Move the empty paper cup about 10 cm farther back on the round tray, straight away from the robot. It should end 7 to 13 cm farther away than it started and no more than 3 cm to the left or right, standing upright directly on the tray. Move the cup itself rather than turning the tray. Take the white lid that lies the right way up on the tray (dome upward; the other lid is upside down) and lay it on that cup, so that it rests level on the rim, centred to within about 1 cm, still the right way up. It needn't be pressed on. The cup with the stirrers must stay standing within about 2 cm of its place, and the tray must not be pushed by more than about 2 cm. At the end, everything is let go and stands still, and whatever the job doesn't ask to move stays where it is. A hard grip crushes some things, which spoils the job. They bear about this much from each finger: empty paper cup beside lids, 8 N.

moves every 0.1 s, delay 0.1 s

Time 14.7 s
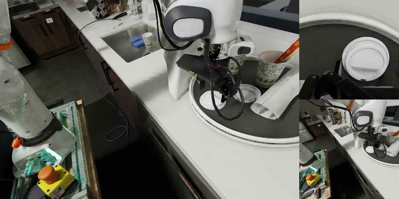C543 R540607359503600503442499581088e436481363

R504501501
R502501500
hold
hold
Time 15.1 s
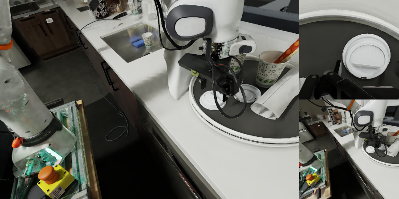C543 R541607359503600502442500581088e436482364

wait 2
R499505501
R498512502
R498515502
R499518502
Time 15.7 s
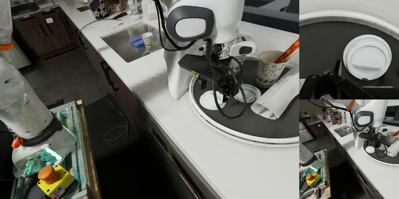C543 R540608359502600501442500581088e437483365

R500515503
R502511503
R504506503503501498500
R505504504503501498500
